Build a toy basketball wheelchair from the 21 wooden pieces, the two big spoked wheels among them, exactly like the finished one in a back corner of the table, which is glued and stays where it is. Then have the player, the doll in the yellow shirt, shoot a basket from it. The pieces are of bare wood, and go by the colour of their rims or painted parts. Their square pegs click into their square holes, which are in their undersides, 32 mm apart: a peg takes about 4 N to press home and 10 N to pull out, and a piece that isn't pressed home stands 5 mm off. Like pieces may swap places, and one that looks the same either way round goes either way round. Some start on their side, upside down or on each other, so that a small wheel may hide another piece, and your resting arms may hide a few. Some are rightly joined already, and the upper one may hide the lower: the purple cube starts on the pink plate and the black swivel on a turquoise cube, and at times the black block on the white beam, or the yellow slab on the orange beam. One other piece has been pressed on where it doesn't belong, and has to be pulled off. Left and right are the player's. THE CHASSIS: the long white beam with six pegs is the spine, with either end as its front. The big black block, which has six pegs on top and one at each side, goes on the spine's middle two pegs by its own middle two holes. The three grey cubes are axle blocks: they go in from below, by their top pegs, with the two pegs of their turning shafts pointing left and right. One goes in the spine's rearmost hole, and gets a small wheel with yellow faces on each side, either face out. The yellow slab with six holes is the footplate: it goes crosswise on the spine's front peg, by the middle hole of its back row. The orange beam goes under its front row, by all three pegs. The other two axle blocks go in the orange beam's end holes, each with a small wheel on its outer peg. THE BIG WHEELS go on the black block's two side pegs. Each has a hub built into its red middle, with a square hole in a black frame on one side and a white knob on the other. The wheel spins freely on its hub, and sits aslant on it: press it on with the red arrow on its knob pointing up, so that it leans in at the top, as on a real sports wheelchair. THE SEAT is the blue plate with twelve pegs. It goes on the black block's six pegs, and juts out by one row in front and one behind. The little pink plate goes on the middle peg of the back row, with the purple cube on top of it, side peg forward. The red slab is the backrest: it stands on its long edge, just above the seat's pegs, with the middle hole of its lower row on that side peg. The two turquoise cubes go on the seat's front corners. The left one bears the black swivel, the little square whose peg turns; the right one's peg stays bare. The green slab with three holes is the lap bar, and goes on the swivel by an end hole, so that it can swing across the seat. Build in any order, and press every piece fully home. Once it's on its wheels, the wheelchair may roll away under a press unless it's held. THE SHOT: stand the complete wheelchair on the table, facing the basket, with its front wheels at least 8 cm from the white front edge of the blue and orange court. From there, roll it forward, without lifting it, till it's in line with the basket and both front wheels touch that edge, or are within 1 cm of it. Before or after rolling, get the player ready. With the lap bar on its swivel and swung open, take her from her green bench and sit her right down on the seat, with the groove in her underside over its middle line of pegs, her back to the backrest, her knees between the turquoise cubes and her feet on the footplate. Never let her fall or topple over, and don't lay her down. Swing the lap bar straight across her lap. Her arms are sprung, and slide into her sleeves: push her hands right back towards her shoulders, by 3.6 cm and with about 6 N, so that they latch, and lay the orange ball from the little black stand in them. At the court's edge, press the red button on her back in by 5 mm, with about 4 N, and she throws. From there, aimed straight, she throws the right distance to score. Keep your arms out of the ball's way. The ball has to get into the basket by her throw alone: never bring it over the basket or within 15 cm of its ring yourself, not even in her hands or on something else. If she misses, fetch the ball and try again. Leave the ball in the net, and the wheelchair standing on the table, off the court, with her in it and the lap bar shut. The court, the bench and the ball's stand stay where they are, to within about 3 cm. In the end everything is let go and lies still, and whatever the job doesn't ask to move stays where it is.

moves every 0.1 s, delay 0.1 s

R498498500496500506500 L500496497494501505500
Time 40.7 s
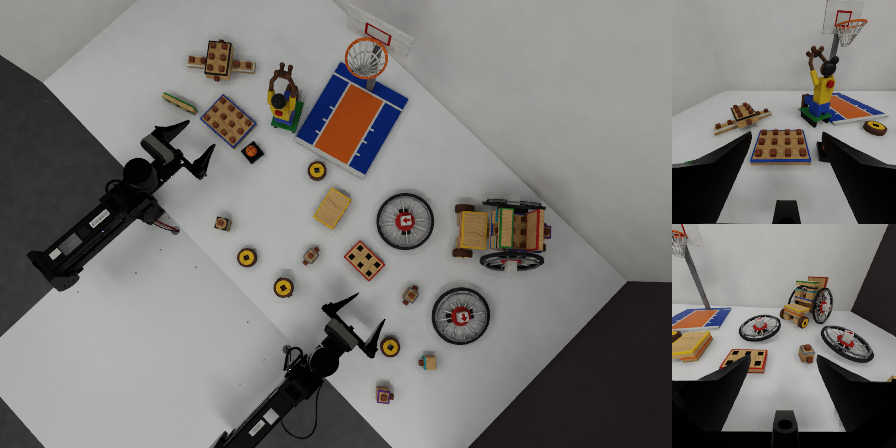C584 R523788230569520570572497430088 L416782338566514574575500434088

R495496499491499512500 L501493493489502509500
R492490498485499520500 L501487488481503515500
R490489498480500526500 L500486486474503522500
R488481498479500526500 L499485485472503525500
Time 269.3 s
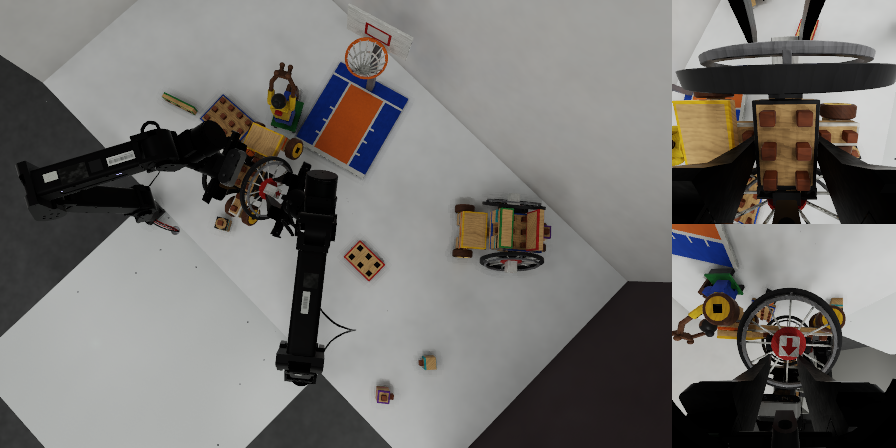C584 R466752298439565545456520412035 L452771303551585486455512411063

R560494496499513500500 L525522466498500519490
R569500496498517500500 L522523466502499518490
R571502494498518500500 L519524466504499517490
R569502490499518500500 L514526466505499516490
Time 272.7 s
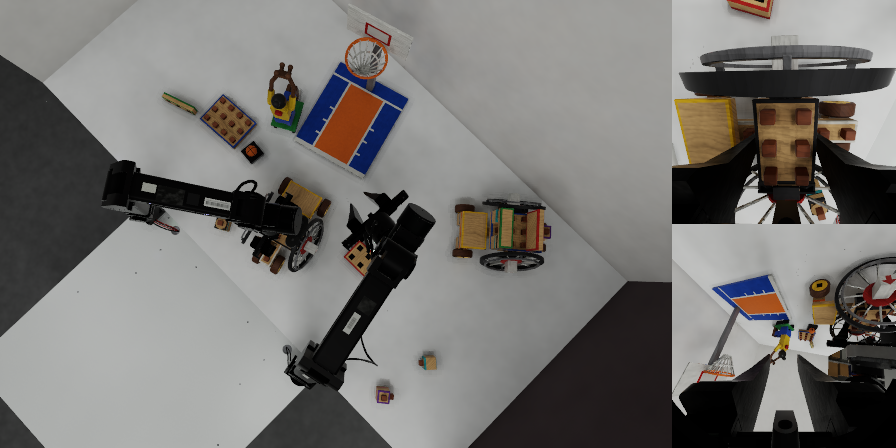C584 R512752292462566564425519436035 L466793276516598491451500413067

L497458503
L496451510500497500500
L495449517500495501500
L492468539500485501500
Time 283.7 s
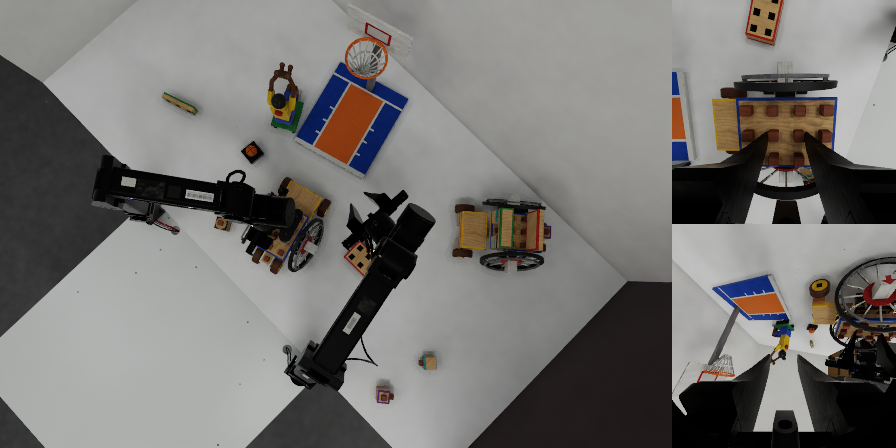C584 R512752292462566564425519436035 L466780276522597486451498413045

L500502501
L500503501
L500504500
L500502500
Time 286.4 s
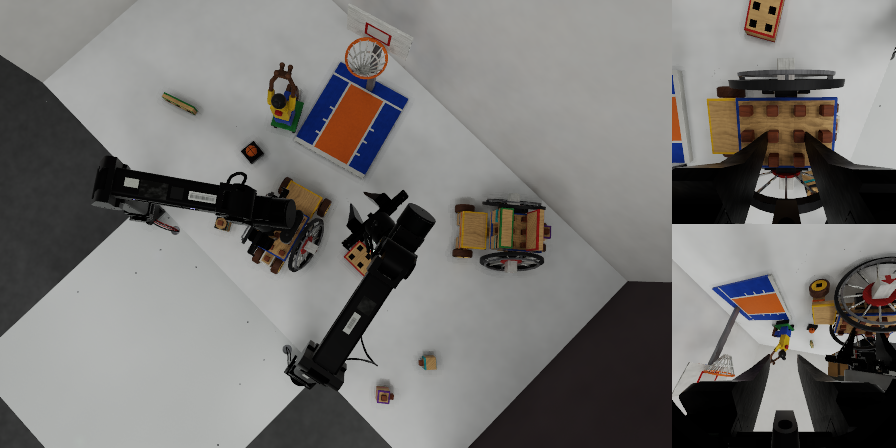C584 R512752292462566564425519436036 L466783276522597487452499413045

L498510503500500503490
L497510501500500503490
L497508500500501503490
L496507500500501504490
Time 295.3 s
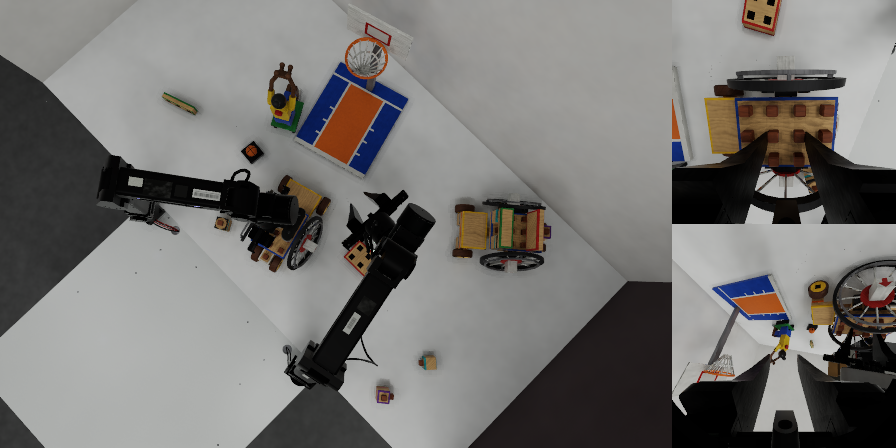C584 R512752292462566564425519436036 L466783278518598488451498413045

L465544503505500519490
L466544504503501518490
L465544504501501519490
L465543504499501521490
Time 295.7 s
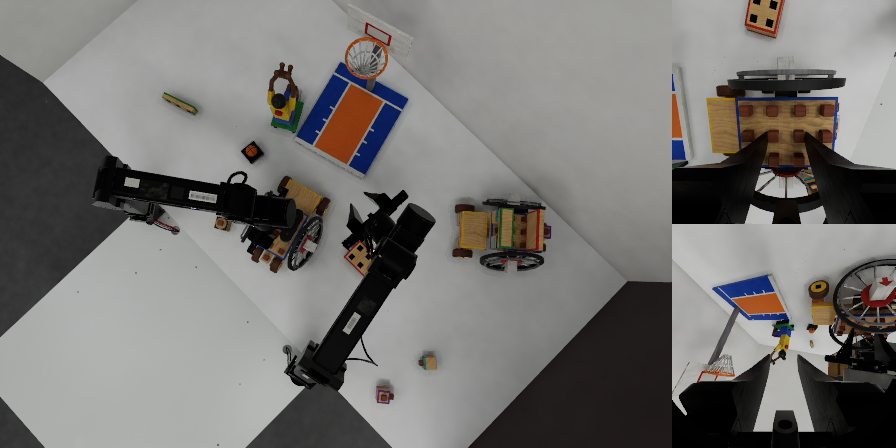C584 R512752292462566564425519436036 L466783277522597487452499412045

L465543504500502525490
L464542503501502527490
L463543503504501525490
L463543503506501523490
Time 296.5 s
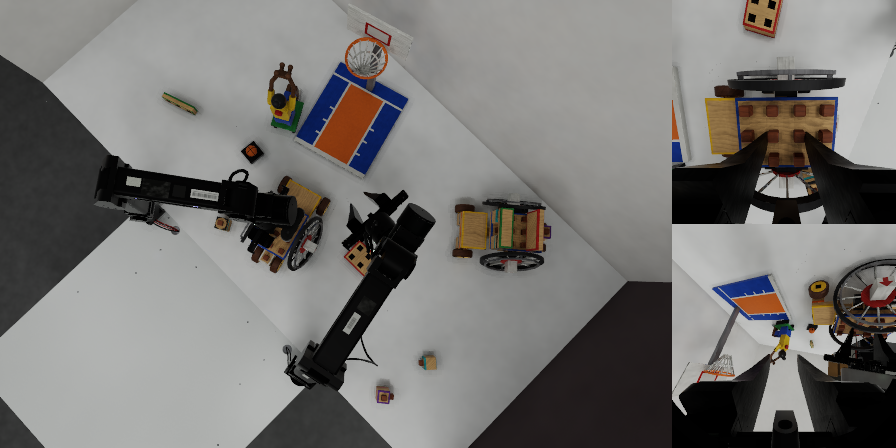C584 R512752292462566564425519436036 L466783277519597486451497413045

L464543504504501522490
L465543505505502522490
L465543505505502522490
L465543505505501522490
L500500500500500500490
hold
L496506500
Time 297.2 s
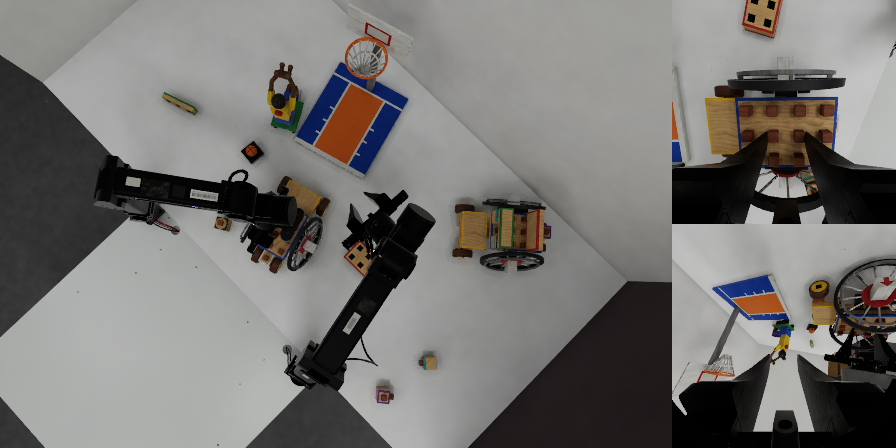C584 R512752292462566564425519436036 L466783277520597487452498413045

L496507499500501504490
L495508498499500504490
L495505497499501503490
L496503496
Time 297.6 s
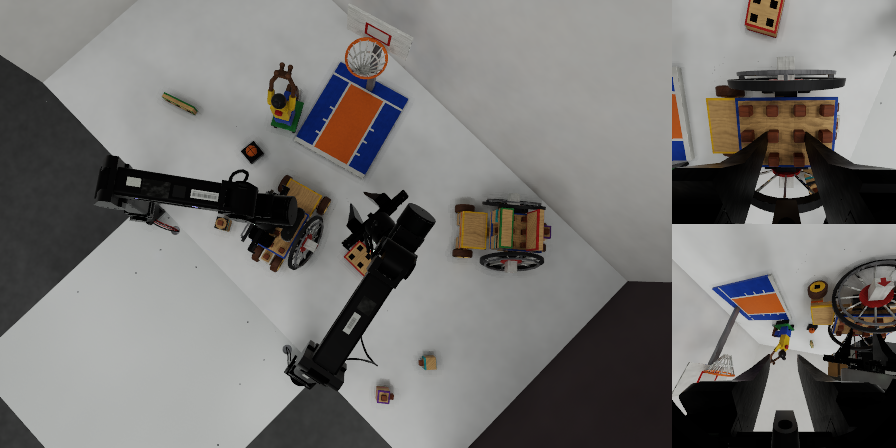C584 R512752292462566564425519436036 L466783278520597487451499413045

L496500495
L496498494499501502490
L496499494
L497499496
L497499496
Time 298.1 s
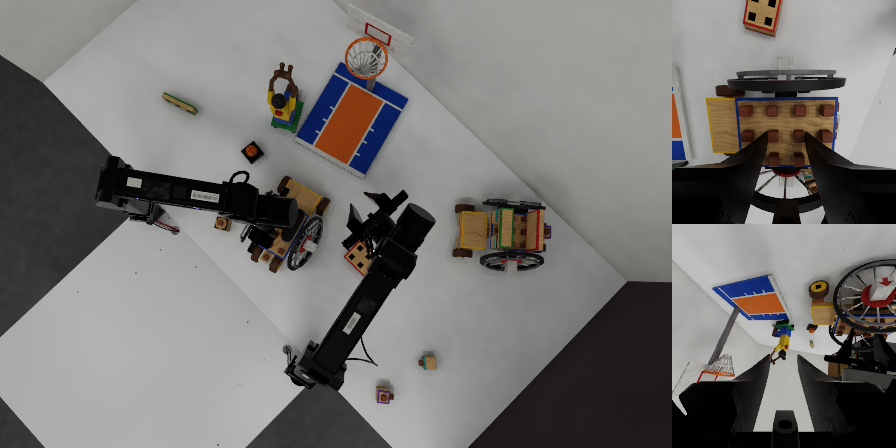C584 R512752292462566564425519436036 L466783277519597488451498413045

L497499496
L497499496
L497499496
L497499496
L498500497
L499500498
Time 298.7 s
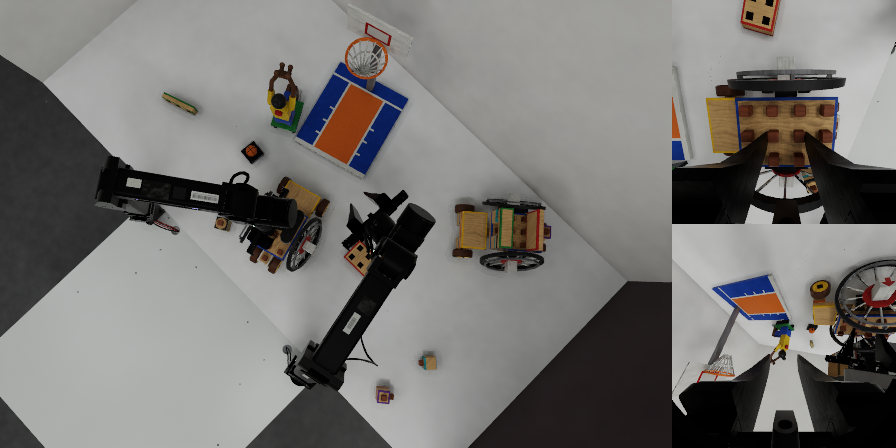C584 R512752292462566564425519436036 L465783277518598487451498413045

hold
hold
hold
L500499499
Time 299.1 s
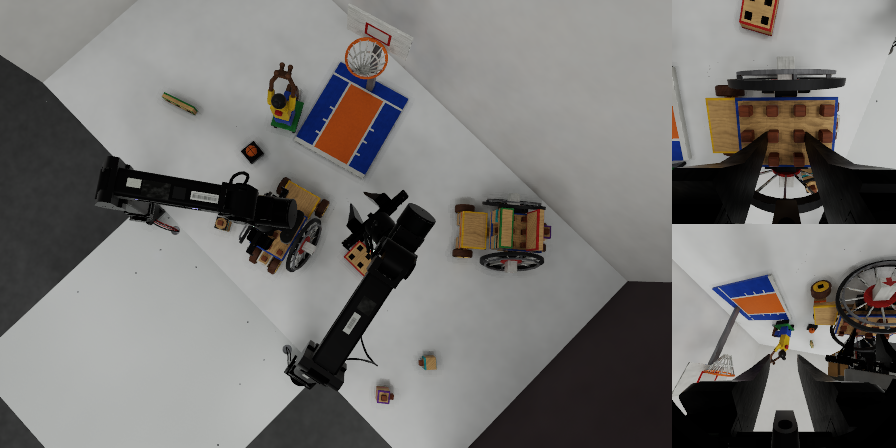C584 R512752292462566564425519436036 L465783276518598487451497413045

hold
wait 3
L501499500
L501498500
hold
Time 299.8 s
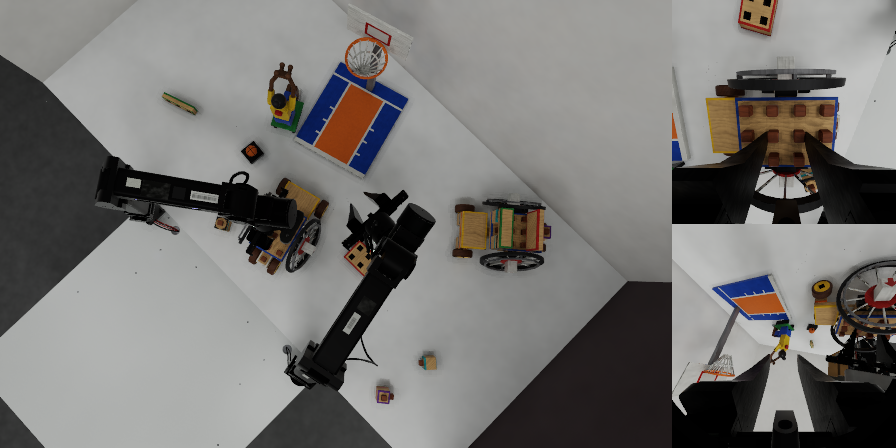C584 R512752292462566564425519436036 L465782276517598486451496413045

hold
hold
L501500501
hold
hold
L501500501
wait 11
L501500501500500499514
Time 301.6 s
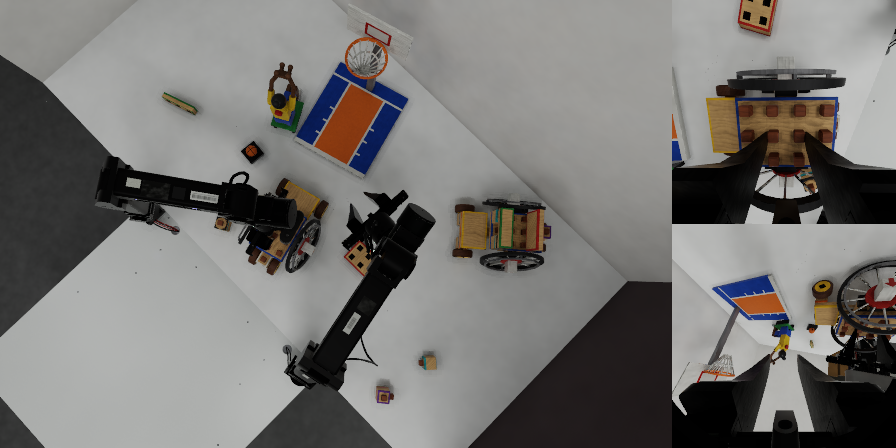C584 R512752292462566564425519436036 L465782276517598486451496413045

L501500501500500500512
L501500501500500500510
hold
hold
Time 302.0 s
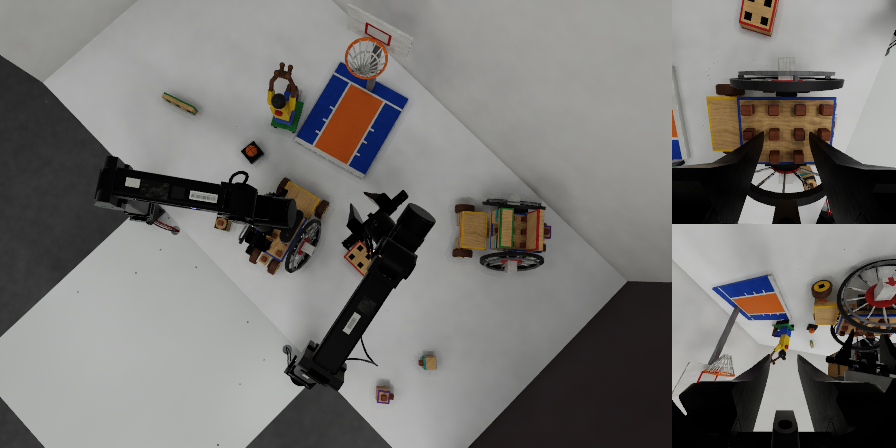C584 R512752292462566564425519436036 L465782276517598486451496413056

hold
L499493501
L498485502
L495472504
L492464505
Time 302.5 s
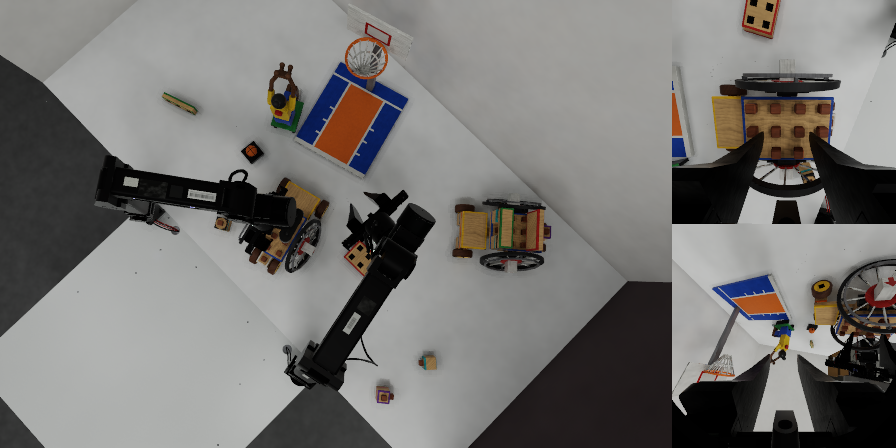C584 R512752292462566564425519436036 L465778277518597486451496413056

L476469505500497501500
L460478504501494501500
L443499505501490501494
L434516506502487501494
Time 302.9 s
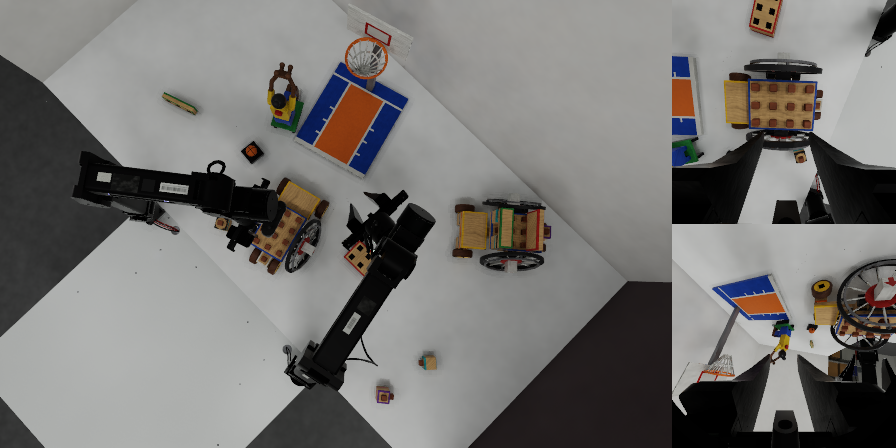C584 R512752292462566564425519436036 L454768278519597487456497410055

L435529508502486500493
L440534508501486497500
L454543507501488497500
L467549505500490498500
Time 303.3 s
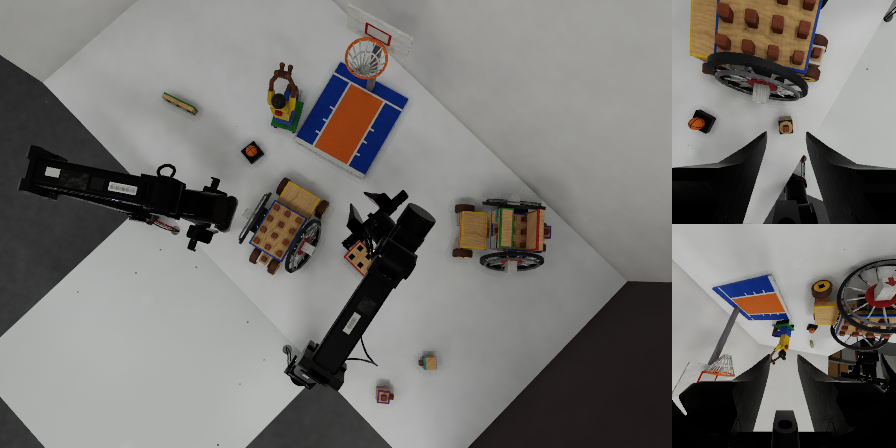C584 R512752292462566564425519436036 L427780281520598492470498405048

L487538503500494498500
L499524501500497497500
L505510499500499496500
L503503500
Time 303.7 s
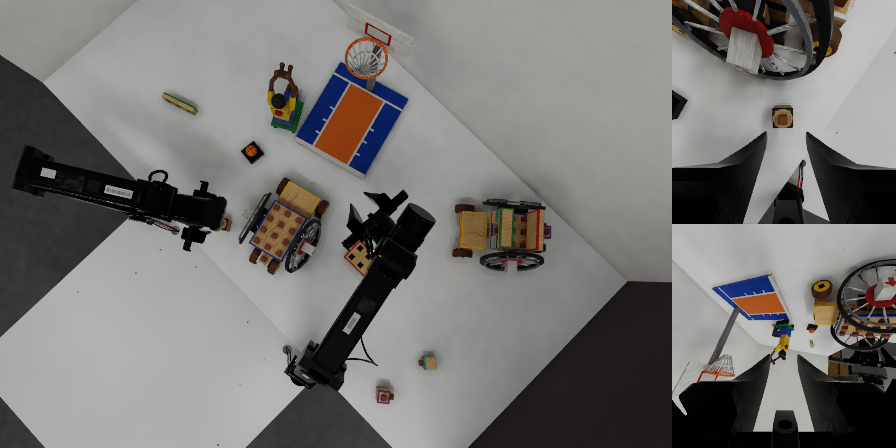C584 R512752292462566564425519436036 L421793282520598493477498403048

L503499500
L501500501
hold
hold
L507507502502499498500
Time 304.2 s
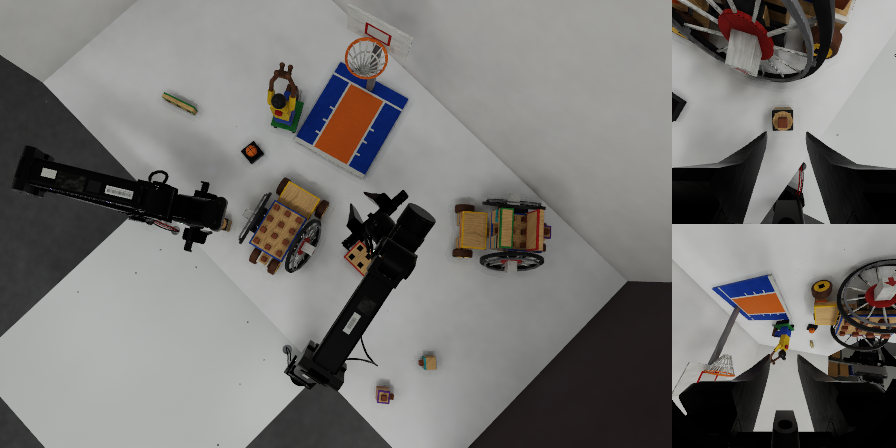C584 R512752292462566564425519436036 L422794282522597493477498403048

L513515503503499496500
L512517502502499496500
L509515500
L507514499
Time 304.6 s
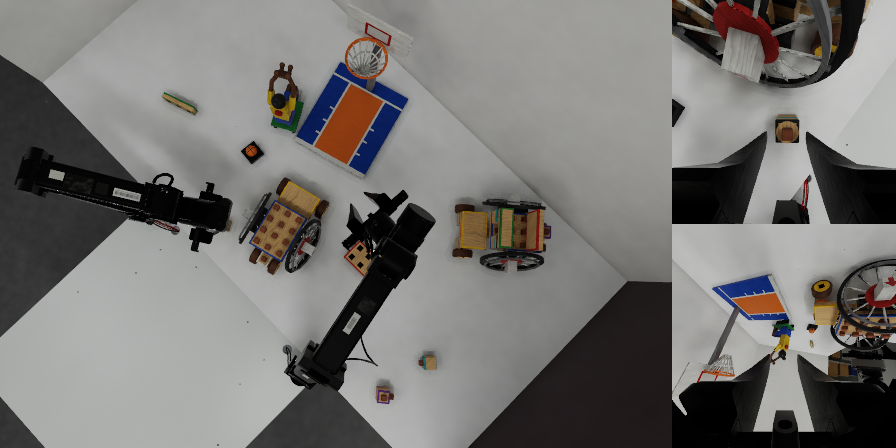C584 R512752292462566564425519436036 L425800282525597496478501403048

L506515499
L505513499
L504509500
L503504500
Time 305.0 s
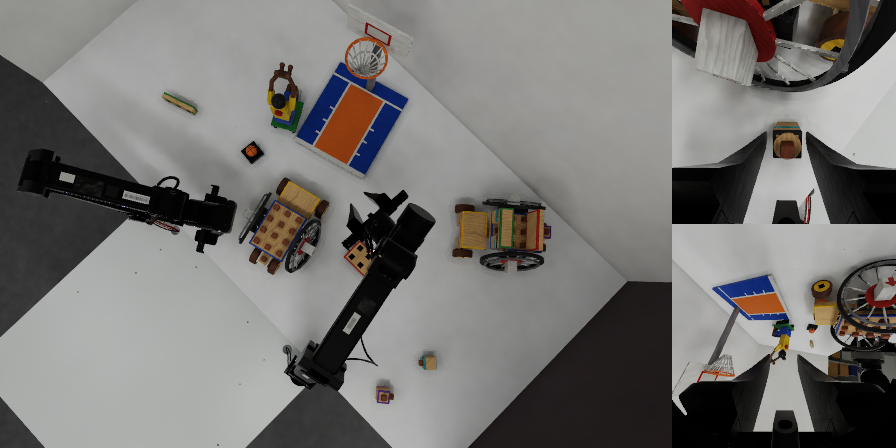C584 R512752292462566564425519436036 L426805282525597496478502403048

L502502500
hold
hold
hold
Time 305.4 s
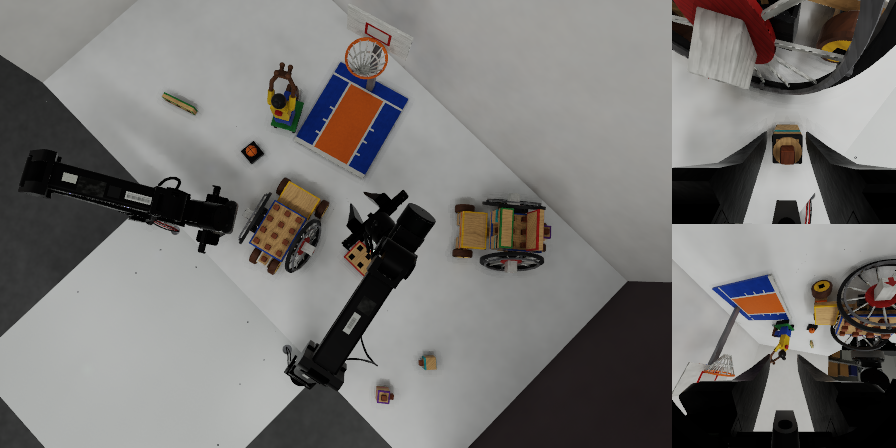C584 R512752292462566564425519436036 L427805282526596496478502402048

hold
L500500501500500500460
L500500501500500500460
L500500500500500500467
L500500500500501500470
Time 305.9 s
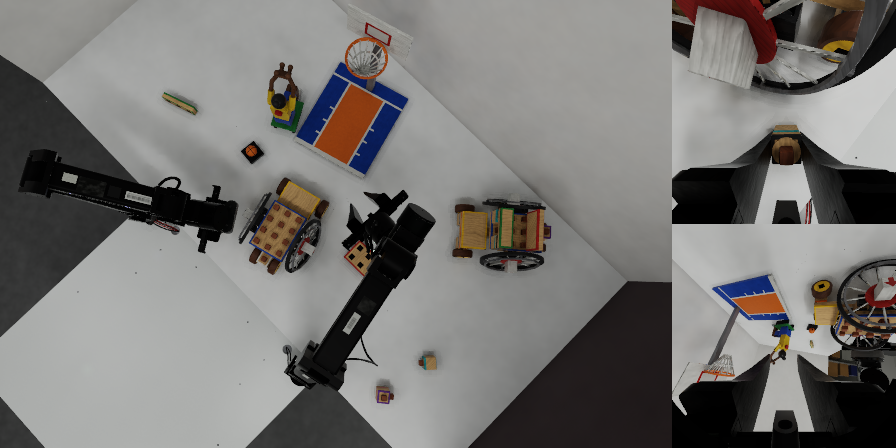C584 R512752292462566564425519436036 L427805282526597496478502402031

L500500500500501500470
L500500500500500500470
R513506494501496492500 L500492500
R525512488503492483500 L500483500
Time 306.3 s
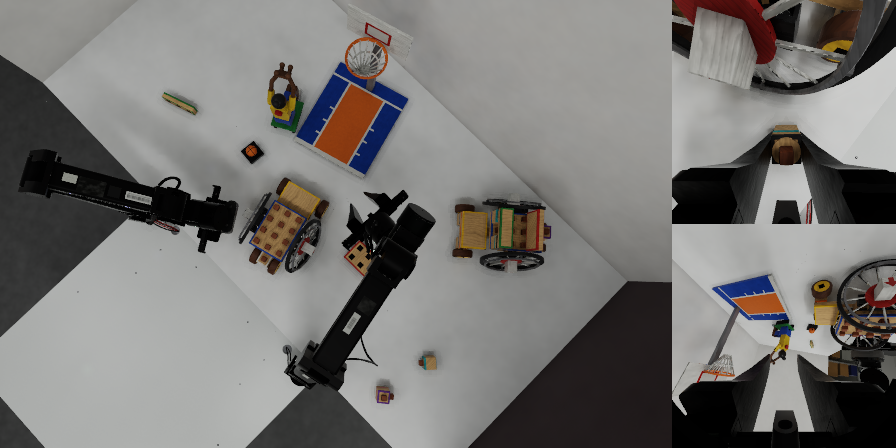C584 R513752292462567564427521435036 L427805282526597496478502403031

R543523476503486471507 L502462499
R554530467502480463507 L502447499
R555531458500475460510 L512440500500503499490
R553531454498472460507 L520442501500506500490
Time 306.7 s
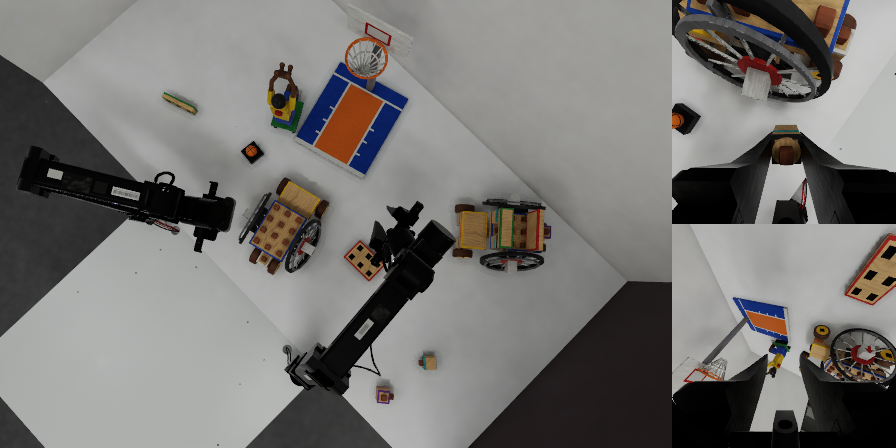C584 R532762280478577561456548424045 L430786282528596495477502403031

R548530449495468462509 L535445503500509498490
R546529447492466463506 L542449503499511497490
R540528442489464466508 L547451506500513495490
R537527439487462469506 L549452509500514495490
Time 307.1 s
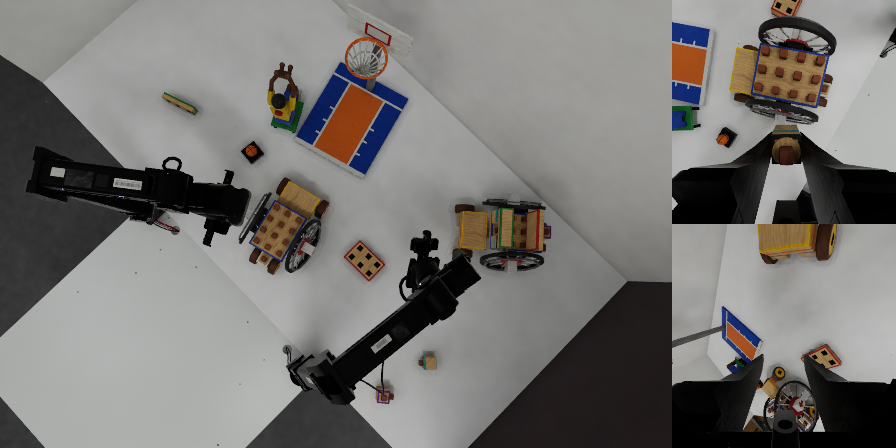C584 R550773260494588548511548413056 L448765284533594493467504406031

R531525436486460473500 L546462512500513496490
R526524435485459476500 L542472514500513497490
R519523433484457480500 L525506508500510506490
R515521433483456483500 L510535503499506514490
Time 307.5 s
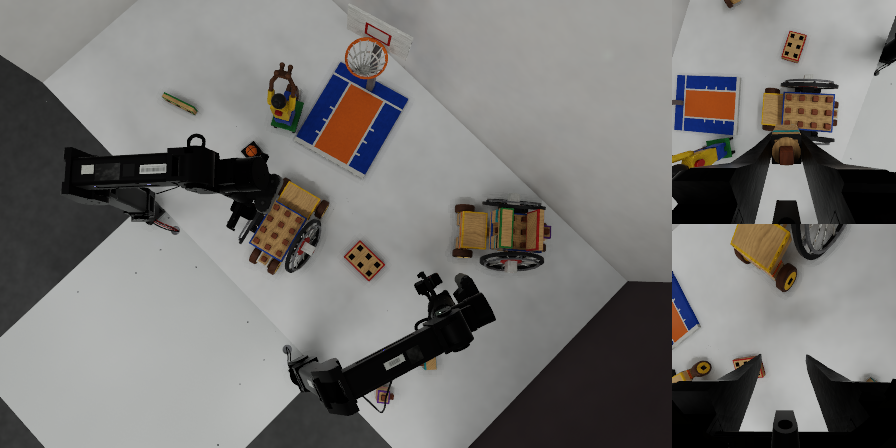C584 R561783234503595530563522425059 L465755290535593490455507411031

R509520432483455487500 L500538498498504513490
R505519432482454491500 L498526498498502507490
R499517434483454495500 L500510497
R494517435484454499500 L501503497
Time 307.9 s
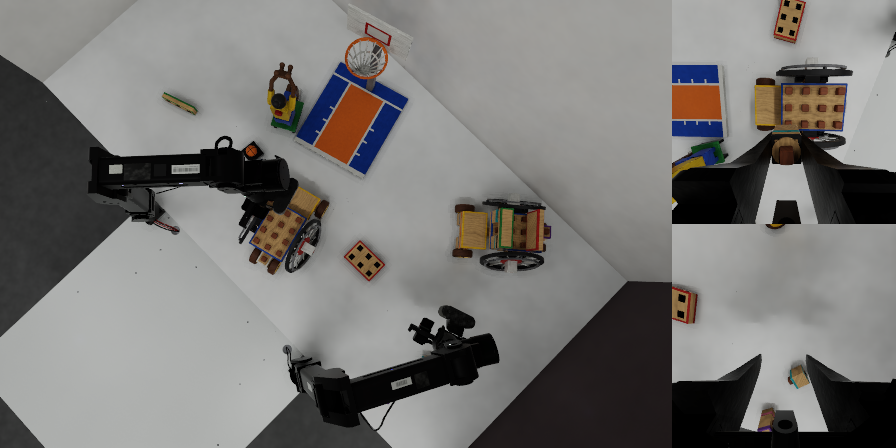C584 R563789210503599512592502461059 L465766291523597489452501412031

R492517451489463501500 L501500497
R493517466493472502500 L501500497
R496511485497484501500 L500500497
R498505495499493501500 L500500497
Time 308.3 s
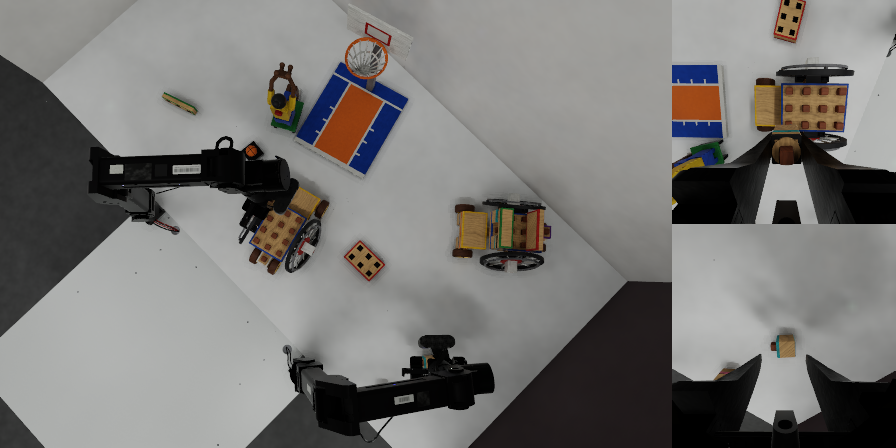C584 R561796192500600499600500502059 L465766291523597489452501412031

R499502501 L500500498
R498502501
R498501501
R498501501
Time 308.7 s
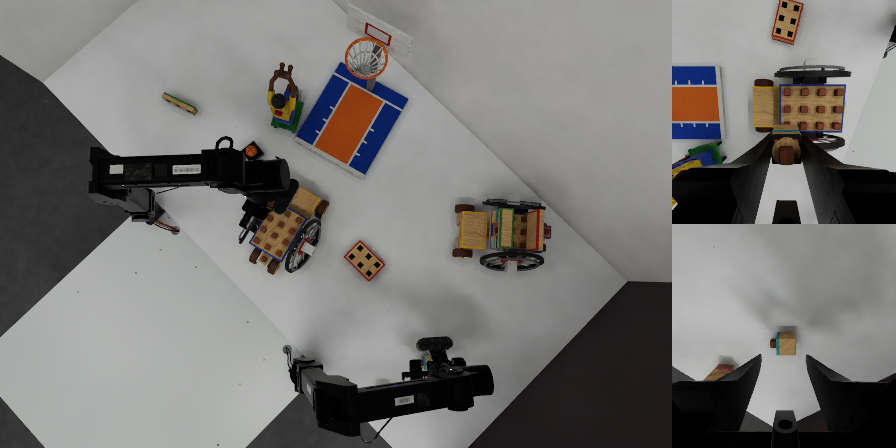C584 R561796192500600499600500505059 L465766290523597487451500413031

R498502501
R498501501
R498501501
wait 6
L501505499
L501510499
L501515499500501500490
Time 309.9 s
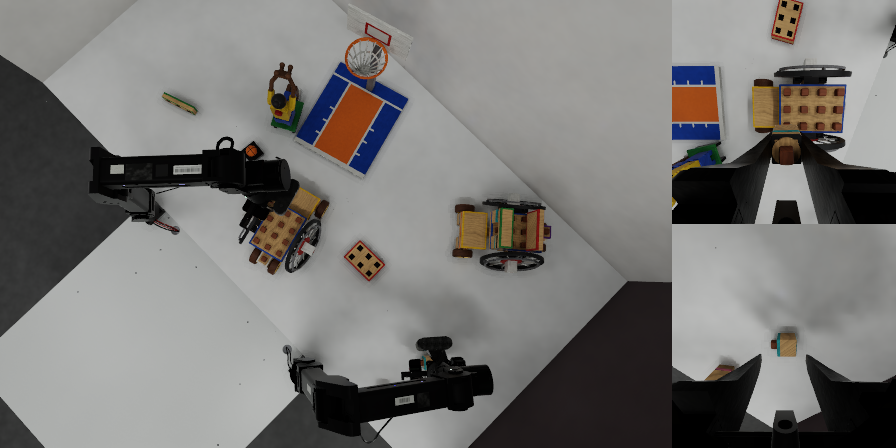C584 R561796192500600499600500506059 L465768290522597487451499413031

L502516498
L502513498
L502509498500501499490
L502505499
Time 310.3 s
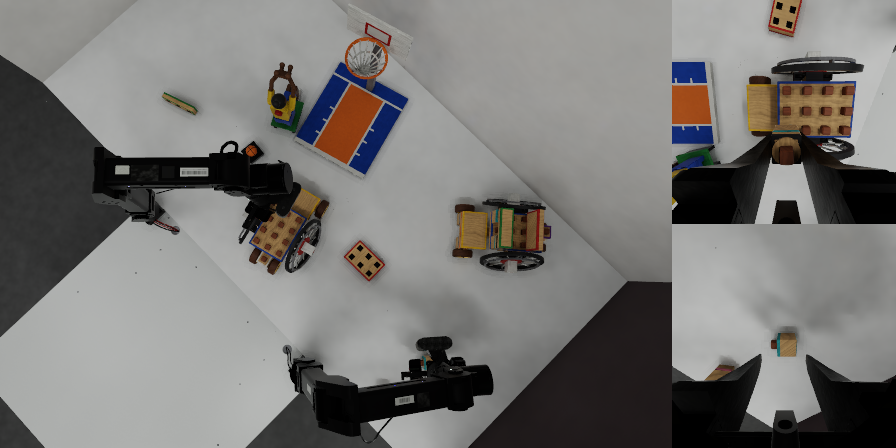C584 R561796192500600499600500506059 L465773290521597487451499413031

L501504499
L500502499
hold
L500500499
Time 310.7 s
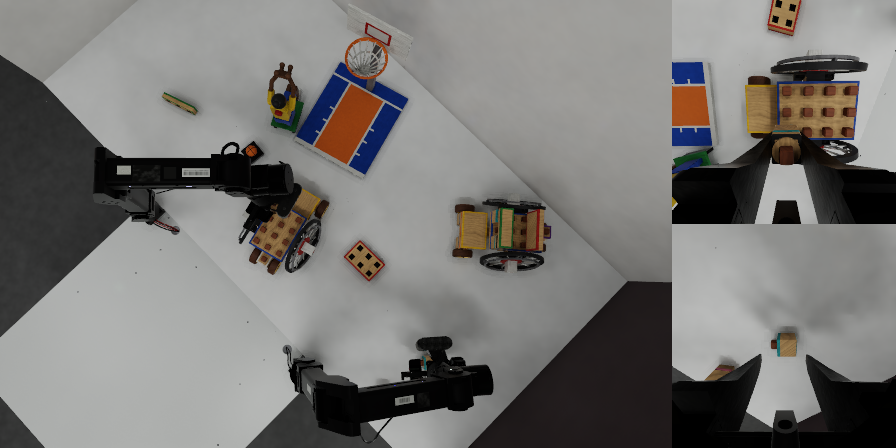C584 R561796192500600499600500506059 L465775290521597487450499413031

hold
hold
L501501499
hold
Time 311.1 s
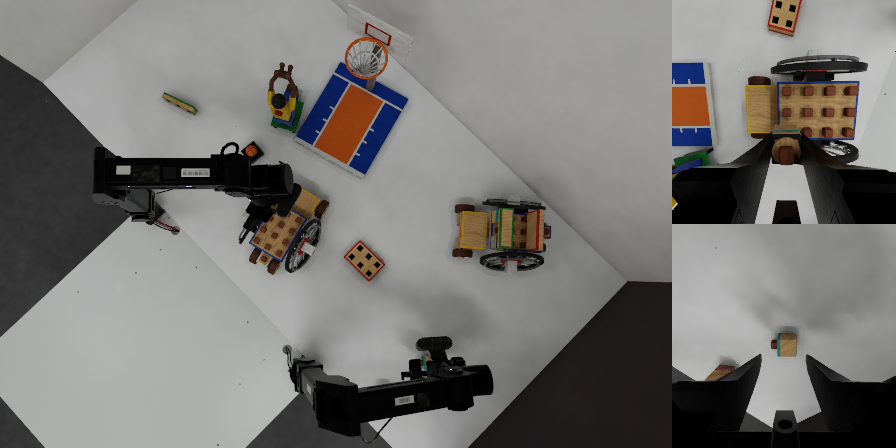C584 R561796192500600499600500506059 L465775290522597487450499413031

L500502499
L500503499
L500503500
L500502500
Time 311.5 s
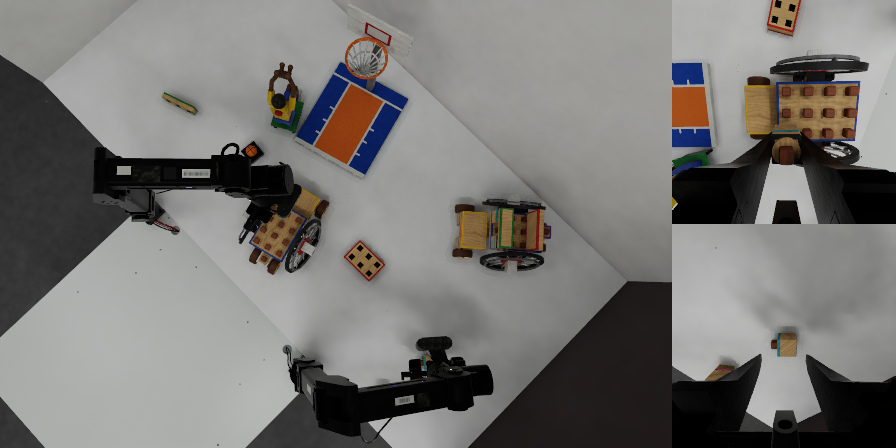C584 R561796192500600499600500506059 L465776289522597487450499413031

L500503500
L500503500
L501503500
hold
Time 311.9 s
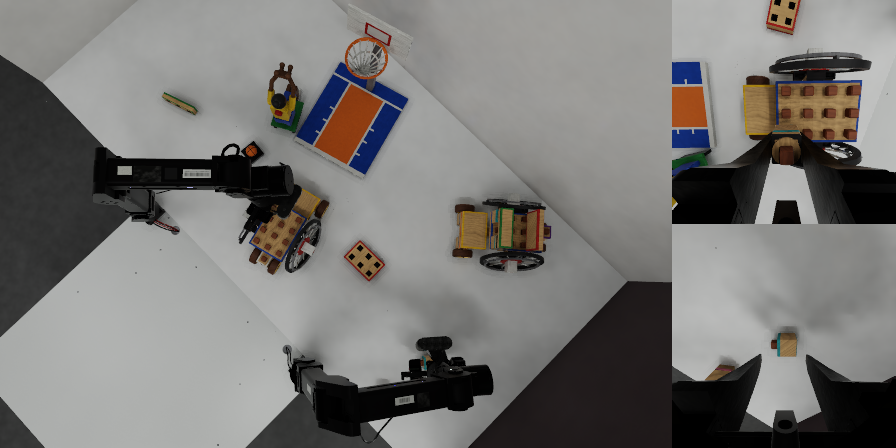C584 R561796192500600499600500506059 L465777289522597487450499413031

hold
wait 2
L499504500499500501490
L498508500499500502490
L497511500499500503490
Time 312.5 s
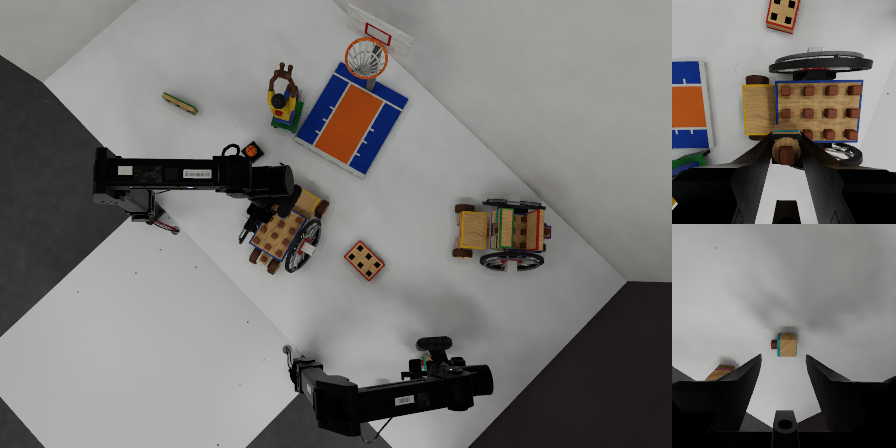C584 R561796192500600499600500506059 L465777289522597486450499413031

L496515500500500504490
L495516500500500505490
L494518500500500506490
L494516500500500506490
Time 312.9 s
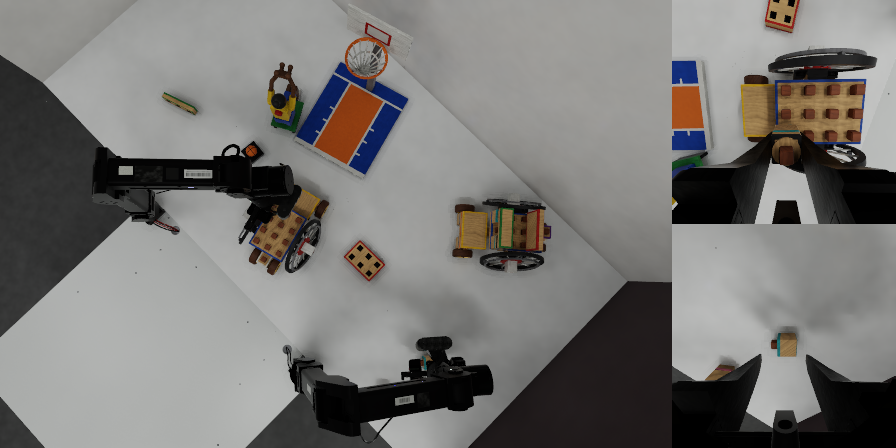C584 R561796192500600499600500506059 L465779289522597486450498413031

L494515501500500506490
L494515501500500506490
L494515500501500506490
L495510500501500504490
L497504500501501503490
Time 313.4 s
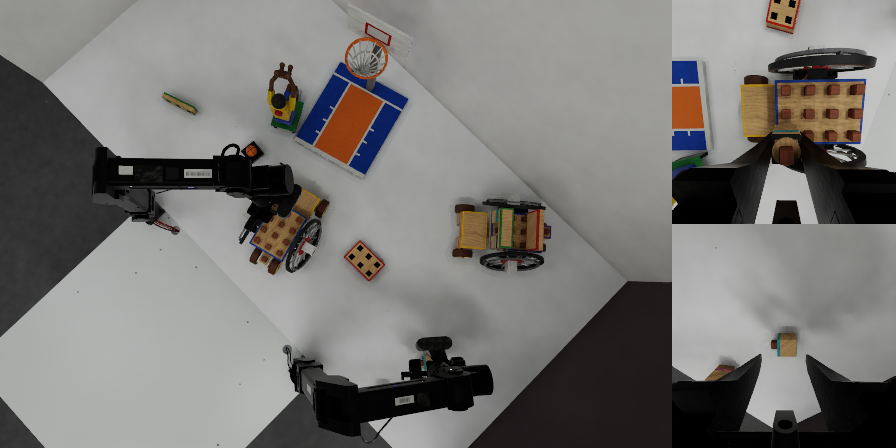C584 R561796192500600499600500506059 L465779289522596486450499413031

L499499500501501501490
L500495500500500500490
L500497500
L499498499
